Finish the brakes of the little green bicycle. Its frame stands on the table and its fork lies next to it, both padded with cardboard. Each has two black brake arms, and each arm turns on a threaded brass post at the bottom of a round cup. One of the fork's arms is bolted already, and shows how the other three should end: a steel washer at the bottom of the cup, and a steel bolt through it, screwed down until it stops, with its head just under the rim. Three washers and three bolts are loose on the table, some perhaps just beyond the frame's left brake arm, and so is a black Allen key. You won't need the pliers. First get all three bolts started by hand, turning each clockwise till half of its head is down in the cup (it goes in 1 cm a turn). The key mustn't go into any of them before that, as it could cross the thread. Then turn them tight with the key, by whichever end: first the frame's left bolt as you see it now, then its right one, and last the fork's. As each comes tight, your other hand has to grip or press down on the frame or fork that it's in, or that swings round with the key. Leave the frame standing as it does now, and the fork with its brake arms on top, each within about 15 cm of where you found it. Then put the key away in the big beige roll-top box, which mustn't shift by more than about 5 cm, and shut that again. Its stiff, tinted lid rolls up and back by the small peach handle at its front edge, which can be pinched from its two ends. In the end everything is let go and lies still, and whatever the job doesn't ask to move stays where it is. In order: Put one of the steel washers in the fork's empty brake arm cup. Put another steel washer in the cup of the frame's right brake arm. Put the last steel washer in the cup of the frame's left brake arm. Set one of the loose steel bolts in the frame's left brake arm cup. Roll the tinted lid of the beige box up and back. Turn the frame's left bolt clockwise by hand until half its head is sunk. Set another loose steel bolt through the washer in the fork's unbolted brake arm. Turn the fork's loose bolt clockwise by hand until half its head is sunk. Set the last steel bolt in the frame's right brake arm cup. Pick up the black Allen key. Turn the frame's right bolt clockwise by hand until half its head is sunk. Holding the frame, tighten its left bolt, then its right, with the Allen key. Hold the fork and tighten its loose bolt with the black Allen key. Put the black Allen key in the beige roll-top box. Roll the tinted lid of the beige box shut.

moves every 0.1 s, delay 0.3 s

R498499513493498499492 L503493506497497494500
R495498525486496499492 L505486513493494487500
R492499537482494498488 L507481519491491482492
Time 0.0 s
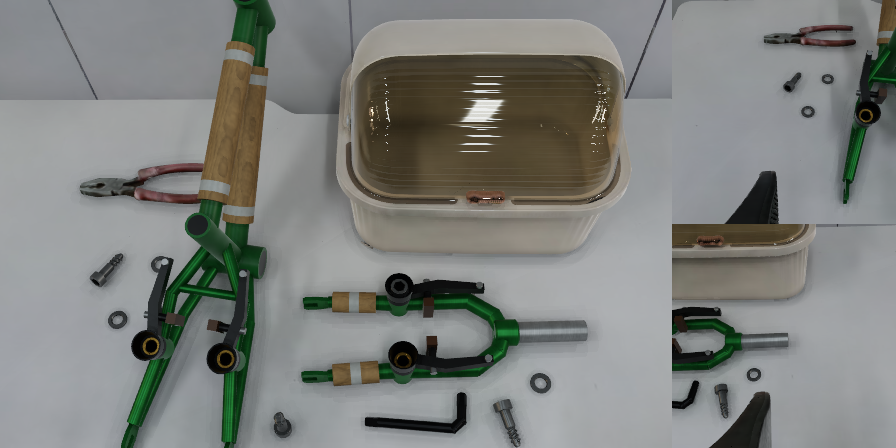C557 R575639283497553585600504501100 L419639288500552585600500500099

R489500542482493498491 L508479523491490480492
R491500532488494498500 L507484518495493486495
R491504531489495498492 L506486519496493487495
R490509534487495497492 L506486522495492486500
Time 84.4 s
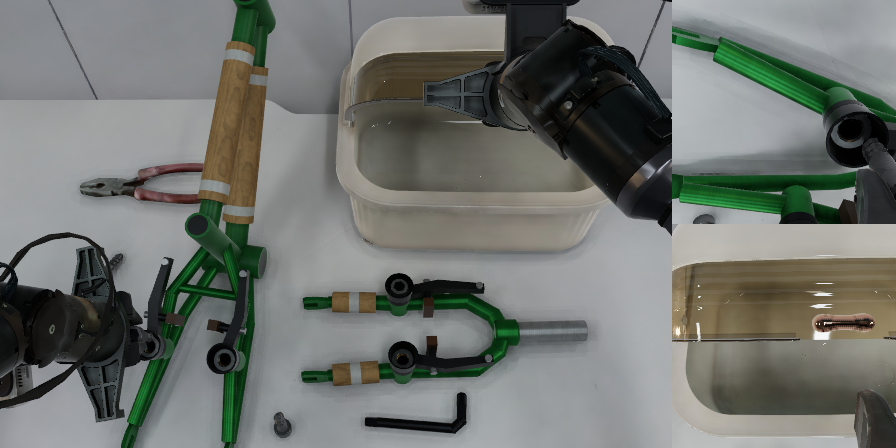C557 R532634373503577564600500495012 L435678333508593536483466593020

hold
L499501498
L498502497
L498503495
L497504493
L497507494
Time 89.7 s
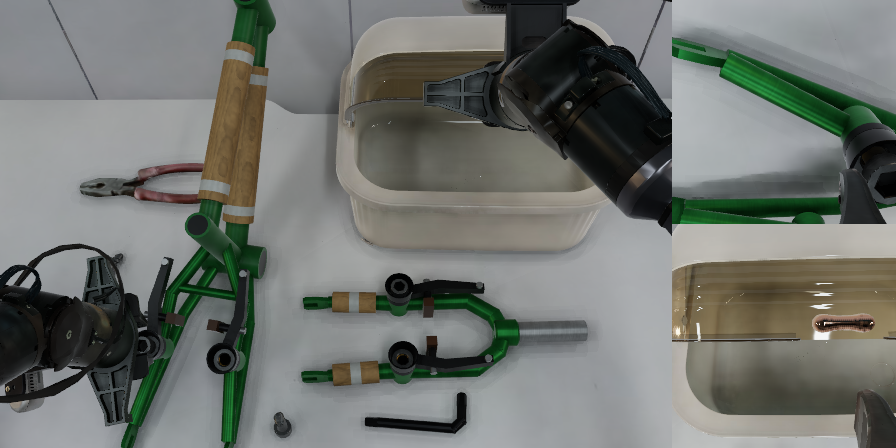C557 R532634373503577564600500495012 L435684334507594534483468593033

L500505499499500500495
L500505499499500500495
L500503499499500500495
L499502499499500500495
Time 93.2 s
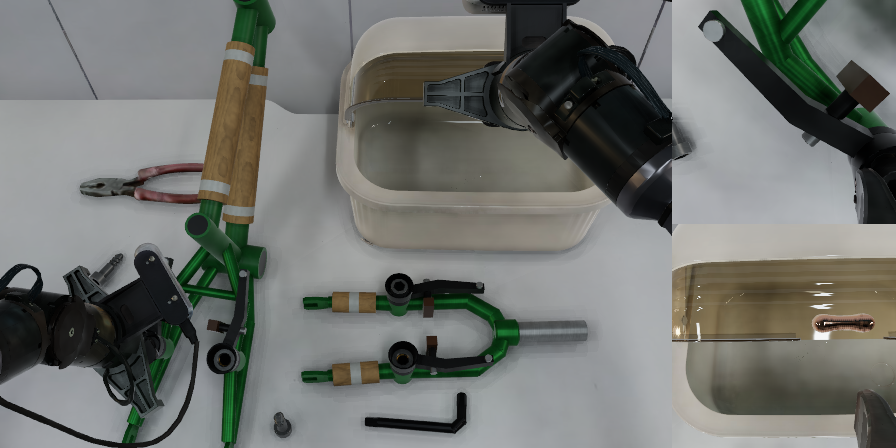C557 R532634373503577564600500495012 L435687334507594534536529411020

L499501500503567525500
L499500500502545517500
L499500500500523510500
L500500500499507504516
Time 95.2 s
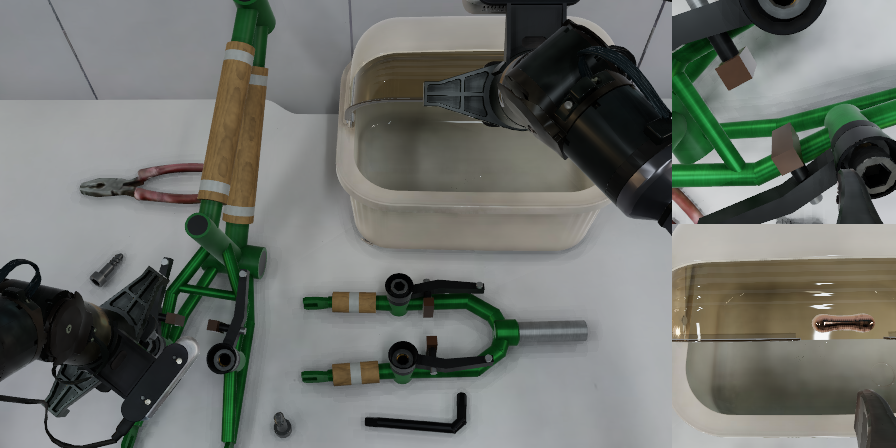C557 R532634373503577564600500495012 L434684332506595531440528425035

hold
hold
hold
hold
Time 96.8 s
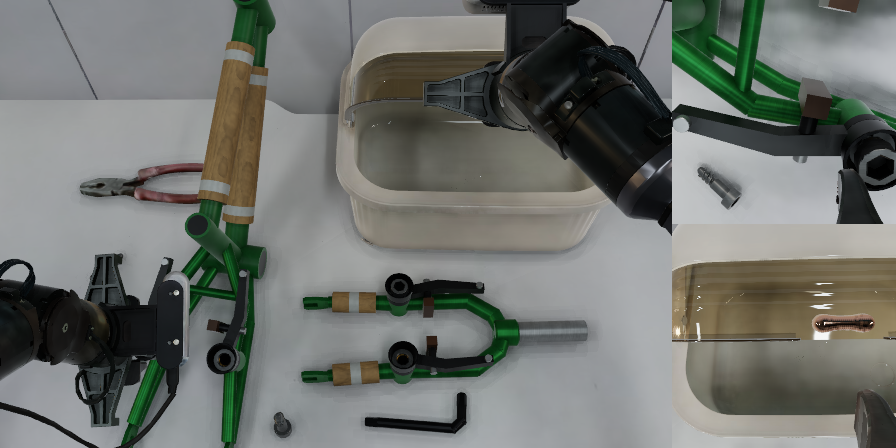C557 R532634373503577564600500495012 L435683333506594532510532406034

L501508504
L501505502
L500504501
L500504501
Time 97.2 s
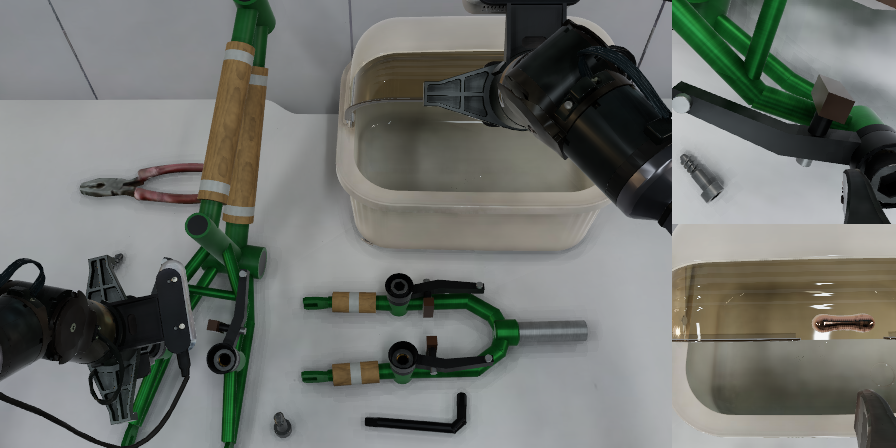C557 R532634373503577564600500495012 L435686334506594533520531407031

L500504501500499500495
L501503501500499500495
L500502500499499500495
L500501500499500500495
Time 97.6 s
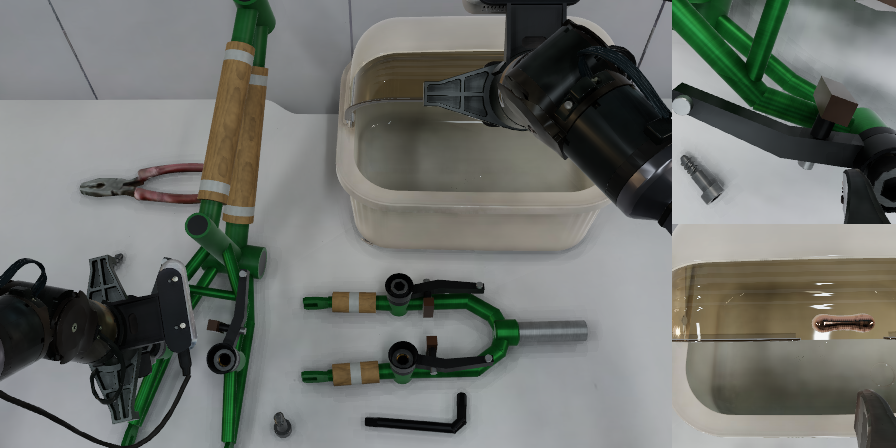C557 R532634373503577564600500495012 L435686334506594533521531407030

L500501500500501501495
L500500500500501501495
L500500500500501500495
L500500500500501500495
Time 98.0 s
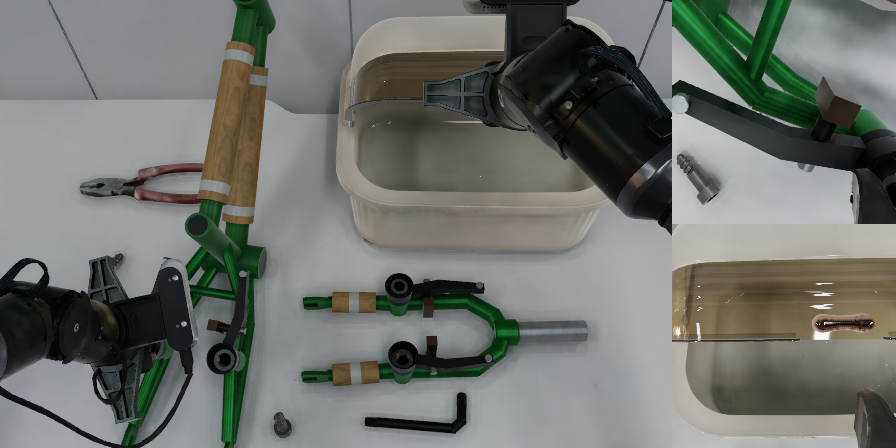C557 R532634373503577564600500495012 L435687335506594533523530407022

L500500500500501500495
L500500500500500500495
L500500500500500500508
hold
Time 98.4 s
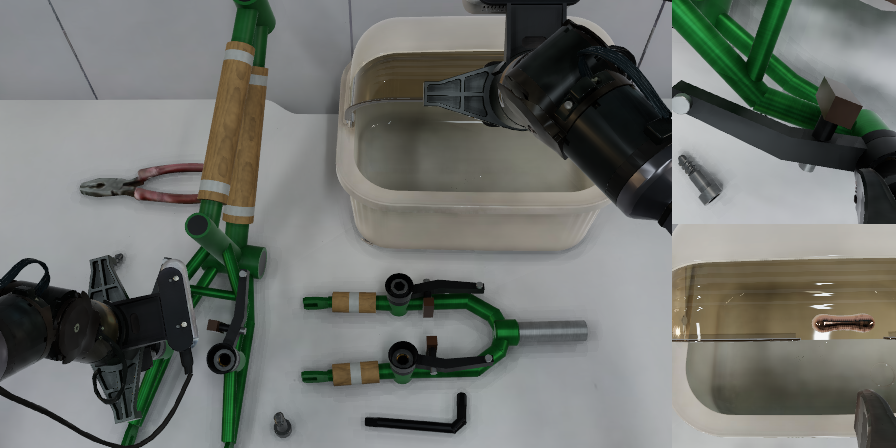C557 R532634373503577564600500495012 L435687335506594533522531407020

hold
hold
hold
hold
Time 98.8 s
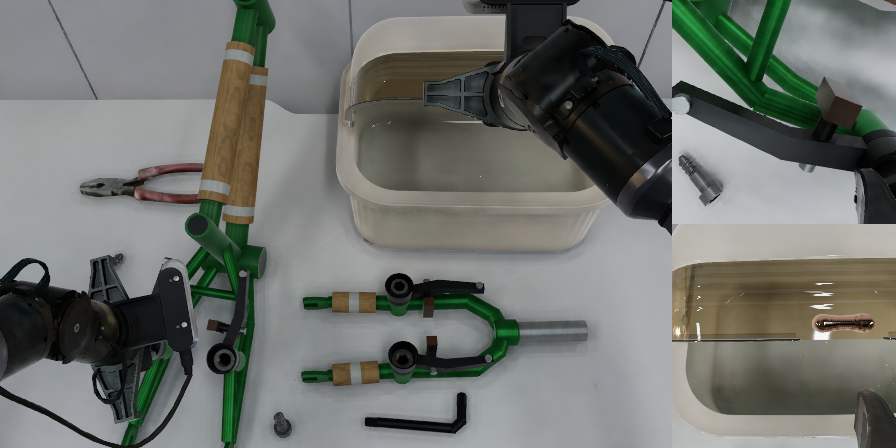C557 R532634373503577564600500495012 L435687335506594533521531407020

L500500500501515506500
L500500500502531512500
L500500500503543516500
L500500500503548518500
L500500500503550519500
L501500500503551519500
L501500500502535513500
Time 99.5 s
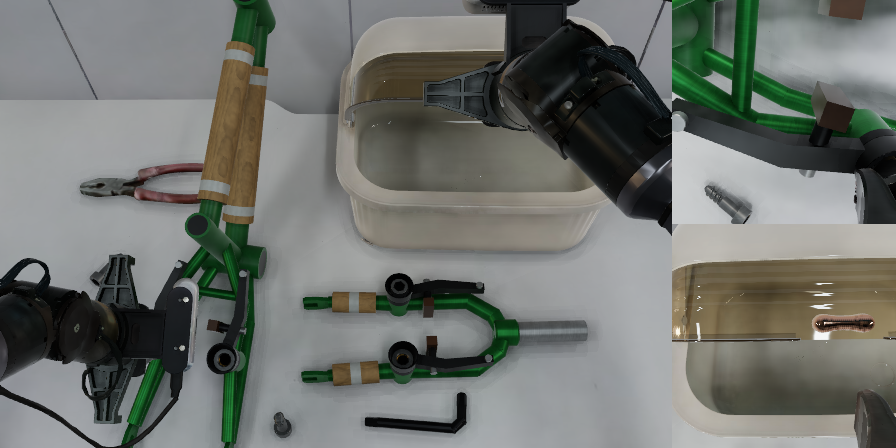C557 R532634373503577564600500495012 L435687335506594533489533406020

L501500500501520507500
L501500500501508503516
L501500500501504502516
L501500500500502501509
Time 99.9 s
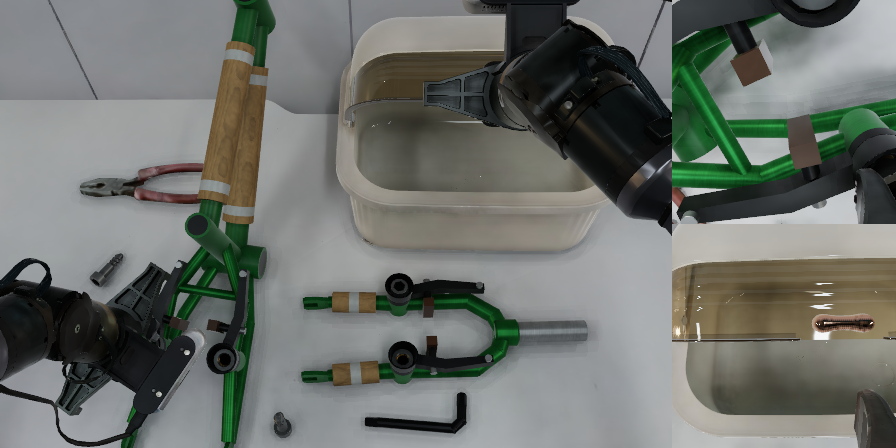C557 R532634373503577564600500495012 L435687335506594532443530423020

hold
hold
hold
hold
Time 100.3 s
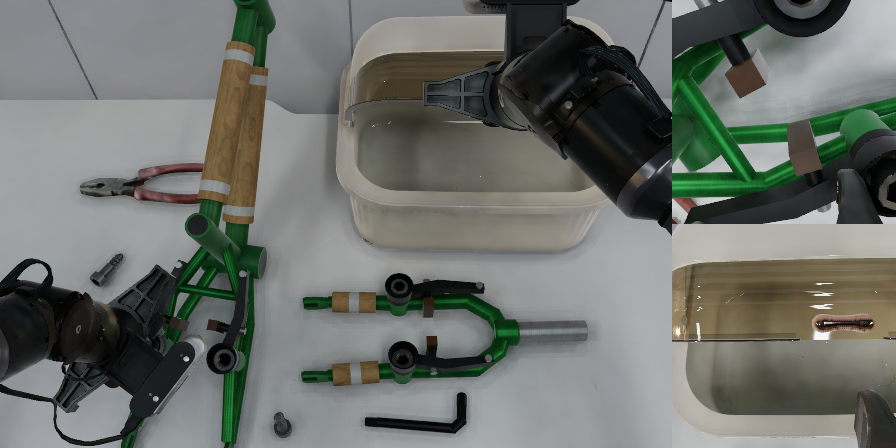C557 R532634373503577564600500495012 L435687335506594533439530426035

hold
L499492497
L499484494
L499485495
L500489498
L500494500
L500496500
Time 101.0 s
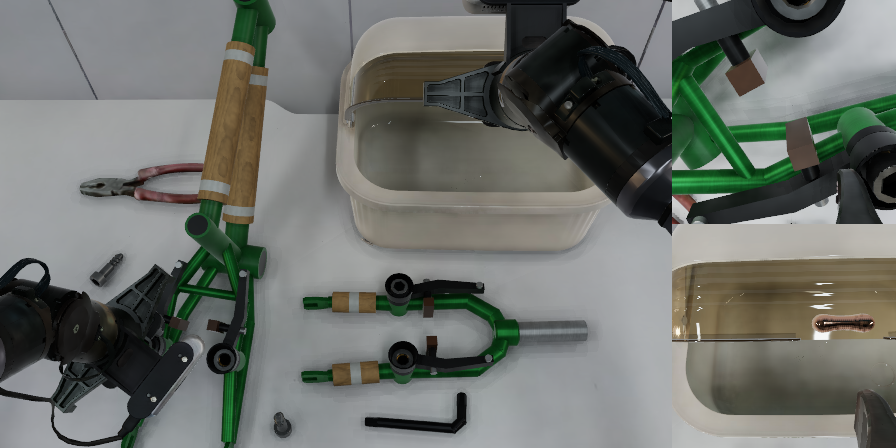C557 R532634373503577564600500495012 L435685334506595532439529426035

L500496500
L500496500
L500497500
hold
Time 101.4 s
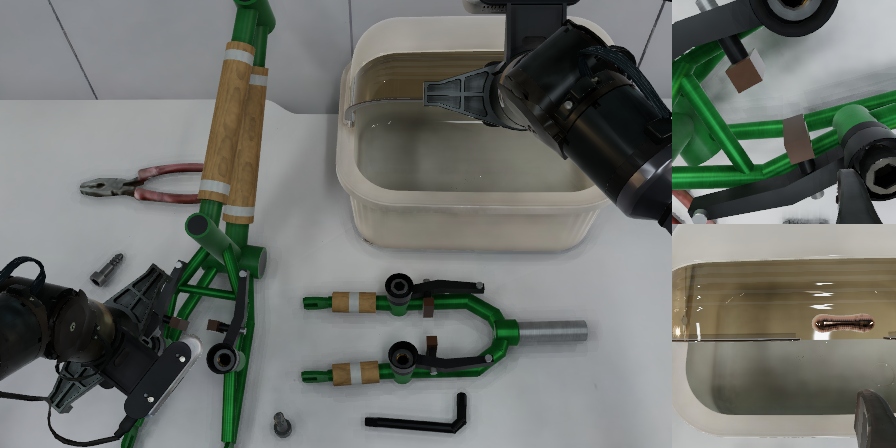C557 R532634373503577564600500495012 L435684333506595532439528426035

hold
hold
hold
hold
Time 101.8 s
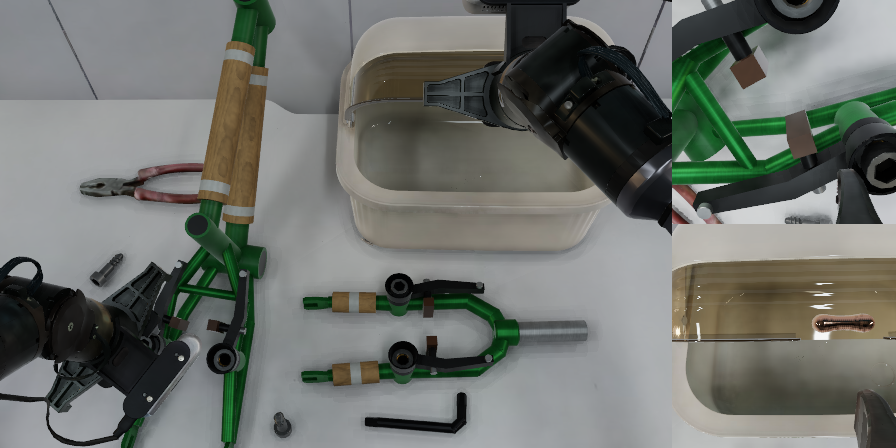C557 R532634373503577564600500495012 L435683333506594532439529426035

hold
L500500500499478492500
L500501500497456484500
L500500500496439477500
L500501500495433475500
L500501500495431475500
L499501500495430475500
L492488520498447482500
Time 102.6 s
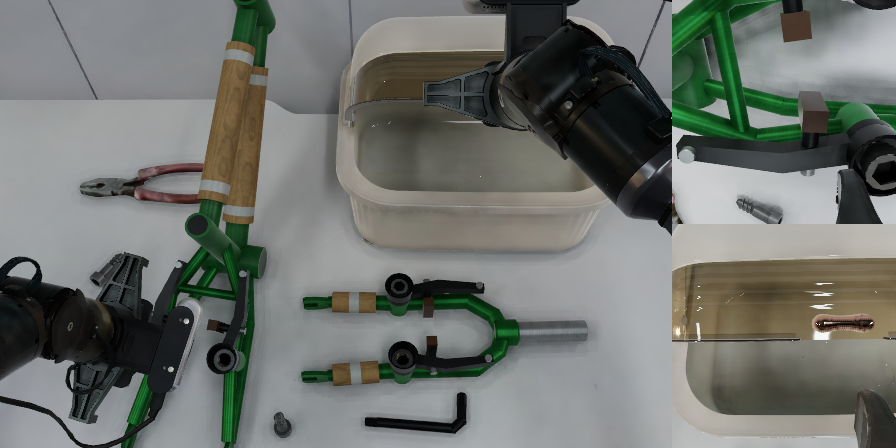C557 R532634373503577564600500495012 L436683333506594532481533407035

L486475539501464489500
L480477546500478495496
L478487542496483497500
L477497536493485498500
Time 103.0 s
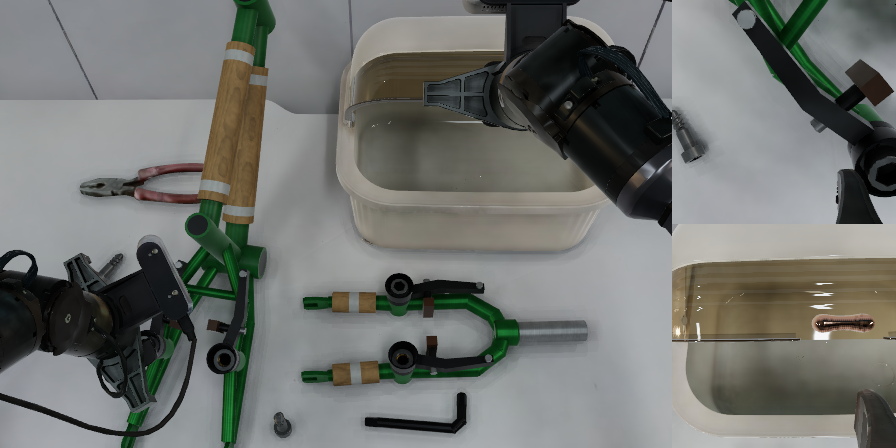C557 R532634373503577564600500495012 L435680336506594533551526418035

L483502524494489498500
L481508522493489498500
L477514524491488498500
L473517527489486498500
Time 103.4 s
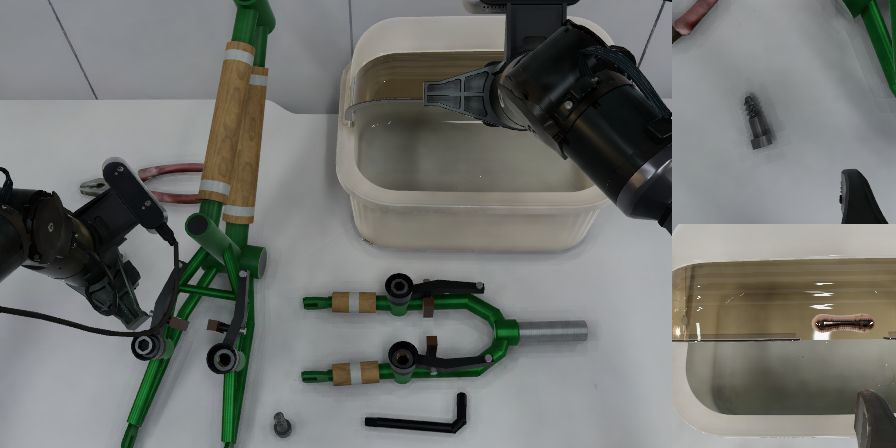C557 R532634373503577564600500495012 L428674353502595532566523429032

L471524523488486498495
L472530519487486498495
L474533515487487498500
L482525508491491498500
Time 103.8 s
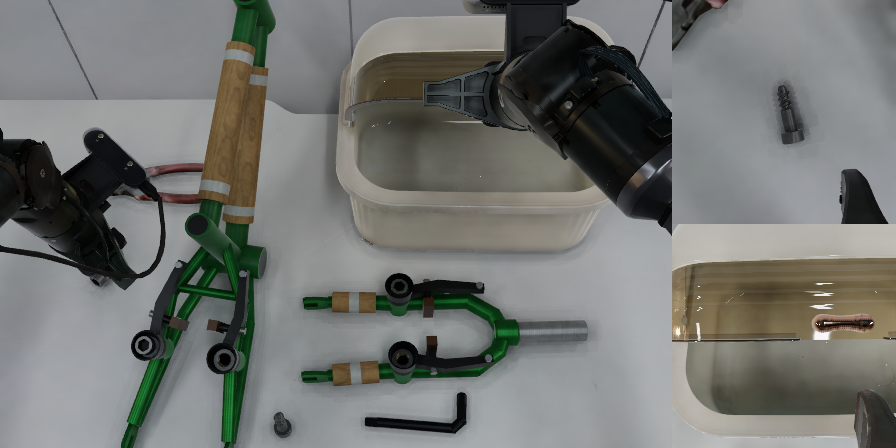C557 R532634373503577564600500495012 L422677360500597524574516434031

L487523503492493499500
L490522501493494499500
L490522500493494499500
L490521499494495499500
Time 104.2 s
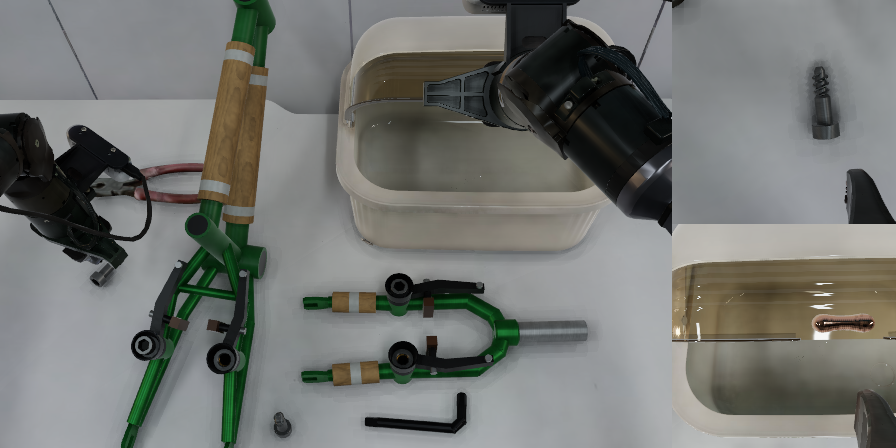C557 R532634373503577564600500495012 L415686365499599512581508441028

L491518499495495499500
L493515499496496499500
L494513499496496499500
L494513499496496499500
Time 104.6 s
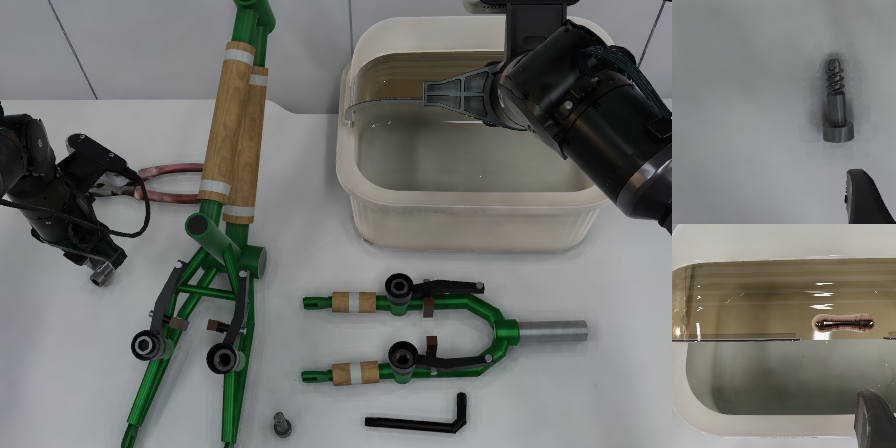C557 R532634373503577564600500495012 L412692366499600506583504444028

L494513499496496499500
L494513499496496499500
L495510499497497499500
L497507498498497499500
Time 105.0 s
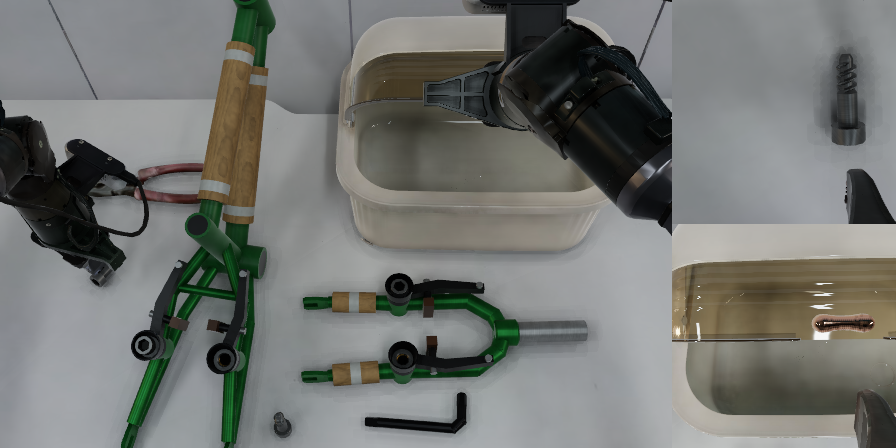C557 R532634373503577564600500495012 L411695366499600503584502446028

L498505498
L498504499
L498504499
L498505499
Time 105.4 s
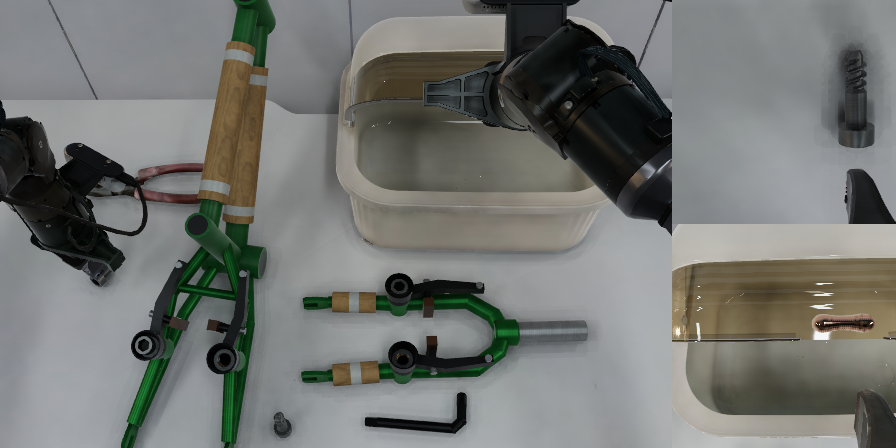C557 R532634373503577564600500495012 L410696366500600501585501447028

L498504499
L498503499
hold
hold
hold
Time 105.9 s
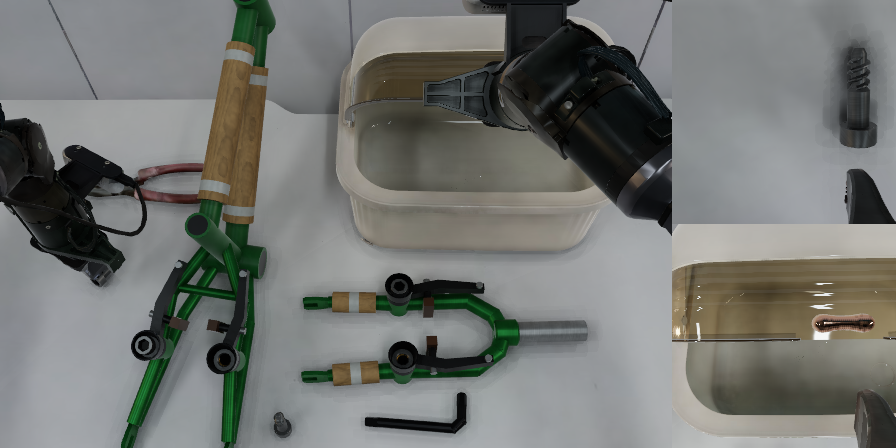C557 R532634373503577564600500495012 L410698366500600500586500448028

hold
L502510507500499500500
L504518513500498500500
L504518512
L505517511501498500500
L506514511
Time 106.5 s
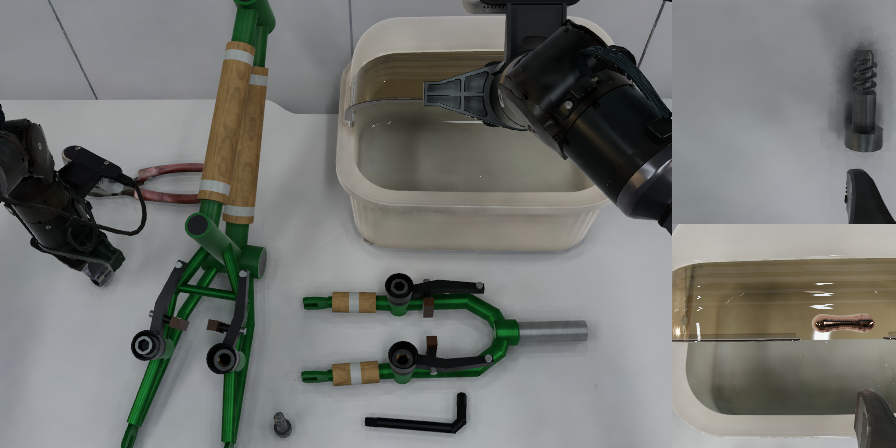C557 R532634373503577564600500495012 L409699367500600500586500449028

L507513512
L506510511501500500500
L505509508
L504508505
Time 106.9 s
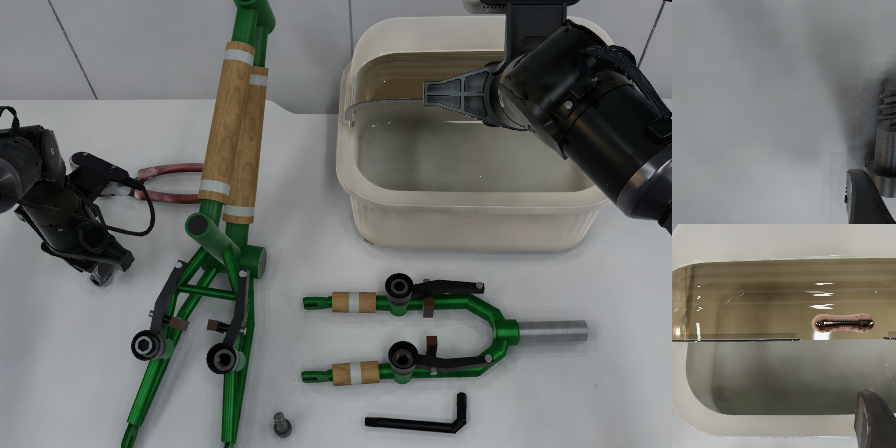C557 R532634373503577564600500495012 L410706370500600498588499452028

L504508504
L504506504
L504504504
L504504504
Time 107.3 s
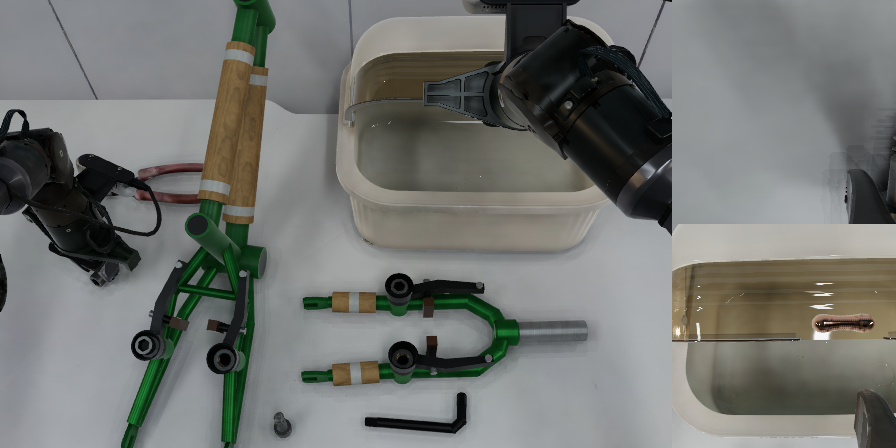C557 R532634373503577564600500495012 L410709371500600498588499453028

L504504504
L504505503
L504503503
L504502503
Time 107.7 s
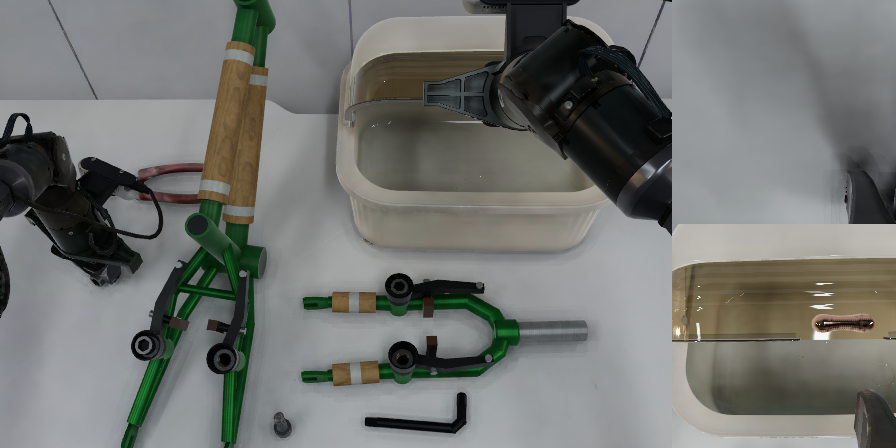C557 R532634373503577564600500495012 L410710371500600498588499453028

L504502503502501501472
L504502503502501501472
L504502502501501500487
L503502500501501500489
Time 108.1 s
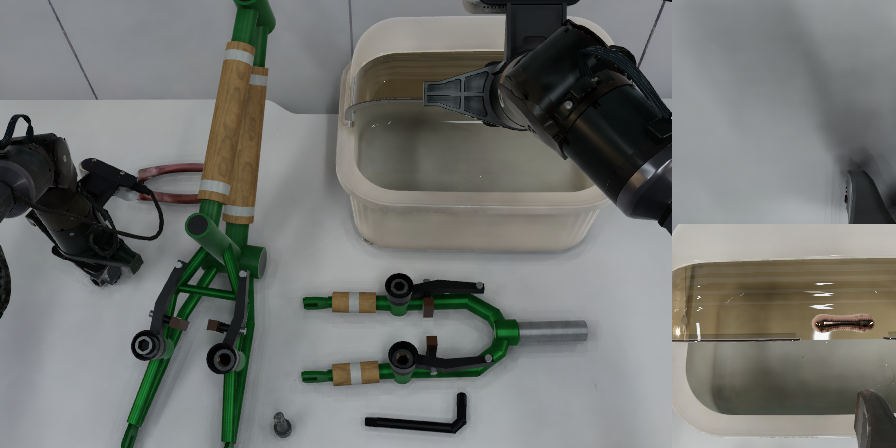C557 R532634373503577564600500495012 L410711372500600498588499453013

L502502499500501500489
L502502499500501500489
L502502499
L501502499
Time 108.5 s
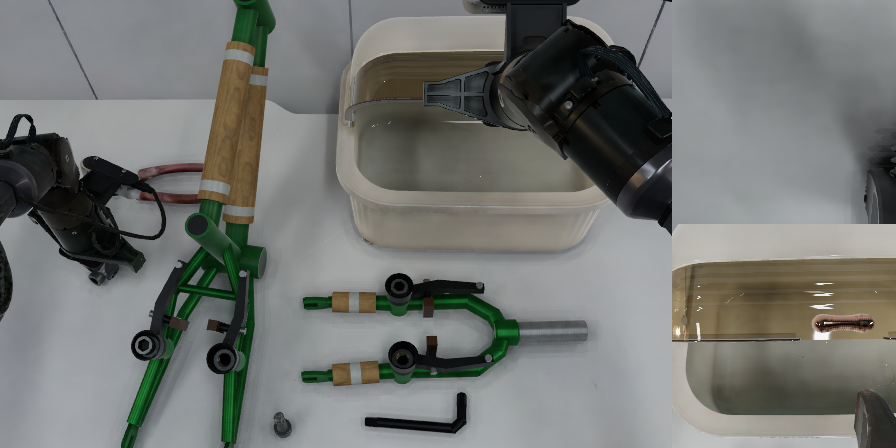C557 R532634373503577564600500495012 L411711372500600499588499453011

L501501499
L501501498
L501501499
L501501499
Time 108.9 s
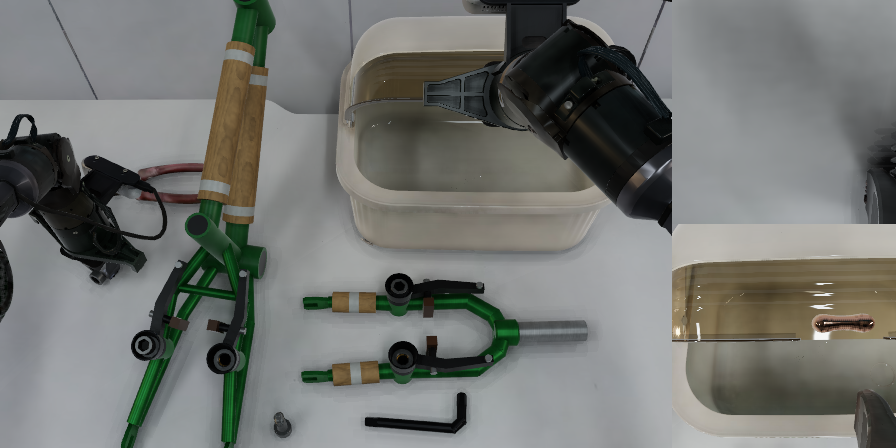C557 R532634373503577564600500495012 L411711373500600500588500453011

hold
L500501498
L500501499
hold
R500513505 L500486499
R499526510 L500471499
R499532512500501499500 L500464499
R500540514 L498467501
R502545515 L496474505503499500490
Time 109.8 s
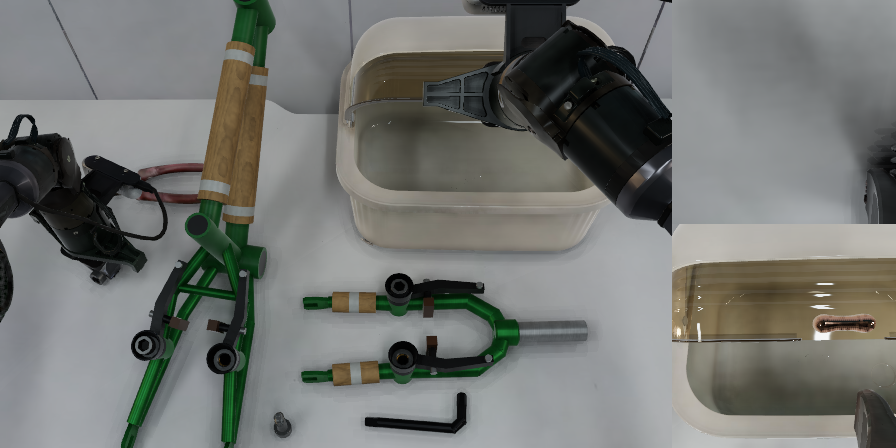C557 R532635373502576564600501495012 L411711372500600499588500452011

R503537513 L495481507504499500490
R503531513 L495484506503499500490
R503527514 L496485506503499500490
R503526516 L495485506503499500490
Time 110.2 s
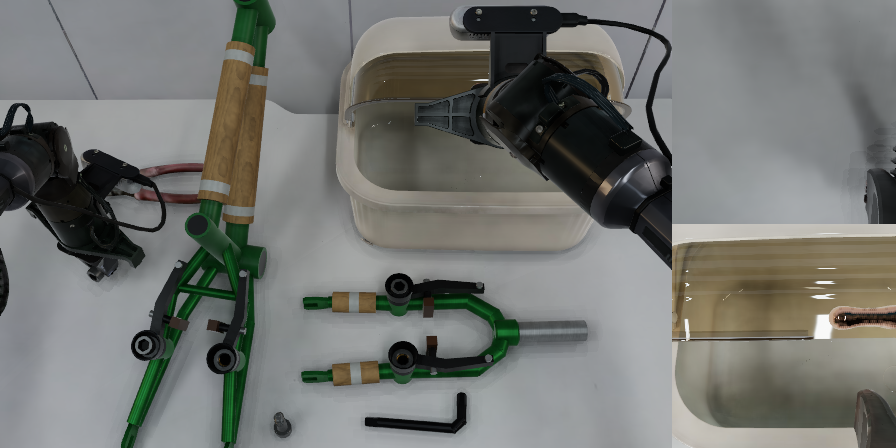C557 R531646376503576564600500495012 L412706371500600498588498452011

R503528518 L496487505
R503517518 L497491504
R503505518 L497495503
R503496518 L498498501
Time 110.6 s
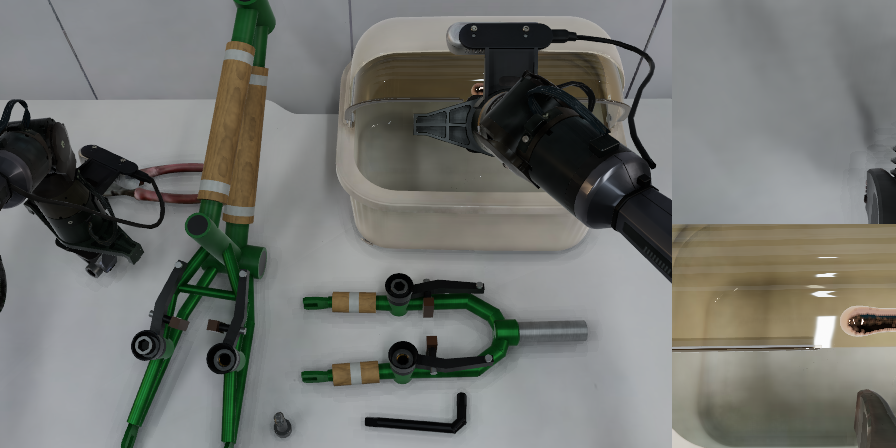C557 R531654381503577564600500495012 L412704372500600499587499452011

R503495516
R504499515
R504499516
R504499517
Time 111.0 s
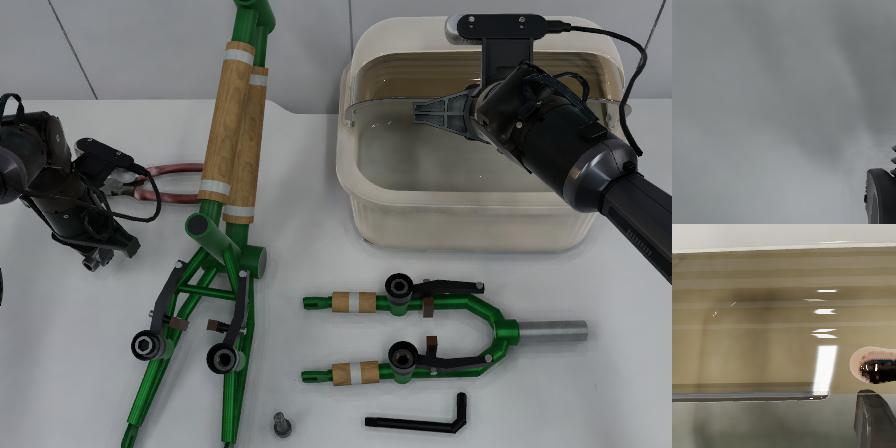C557 R531655386503576565600500495012 L412702372501600500588500452011

R504498517
R504499517
R504500517
R504502511
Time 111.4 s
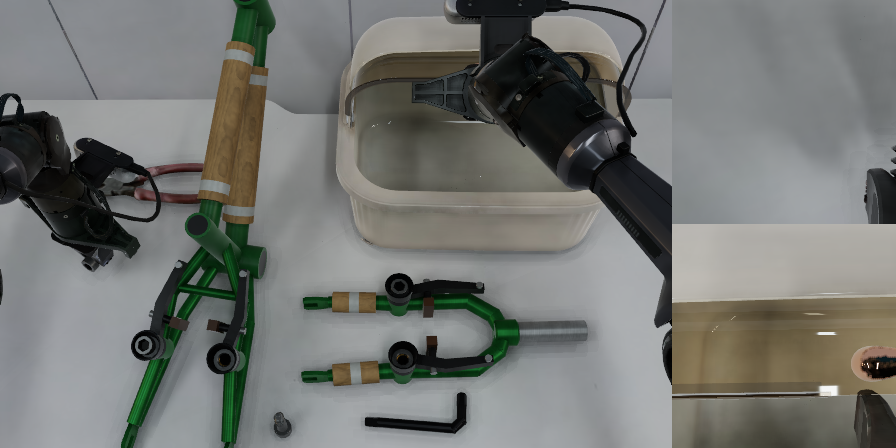C557 R531653391504576565600500495012 L412702372501600500588500452011

R503503506
R503503503
R503503503
R503495490
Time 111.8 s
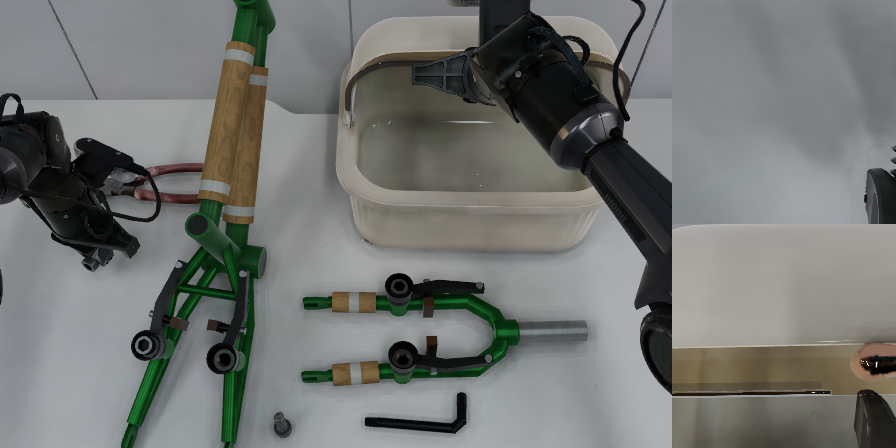C557 R532652395504577564600500495012 L412702372501600500588500452011

R503487478
R502485476
R500480474
R497481472
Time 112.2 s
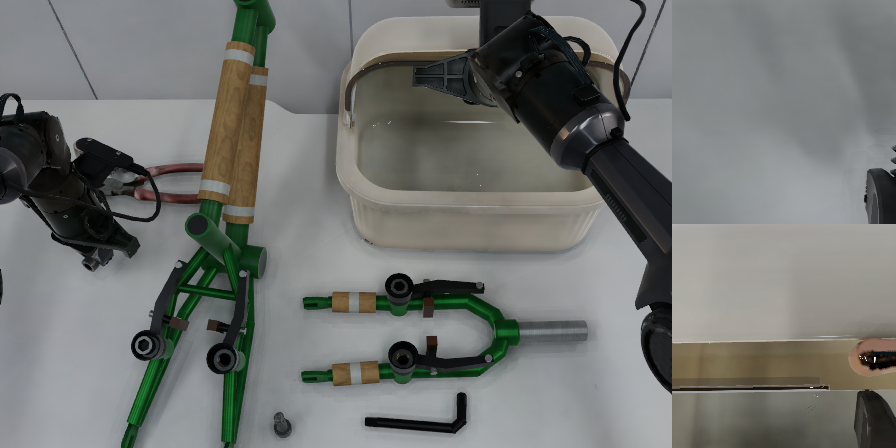C557 R533652393504578563600499495012 L412702372501600500588500452011

R496484472
R497489481
R498491484
R499493485
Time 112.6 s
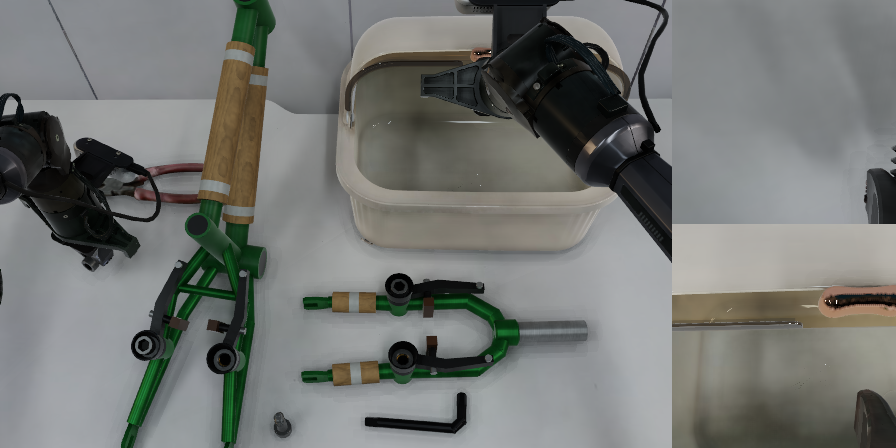C557 R533646385504577563600499494012 L412702372501600500588500452011

R499493484
R499494486
R499495487
R500496489
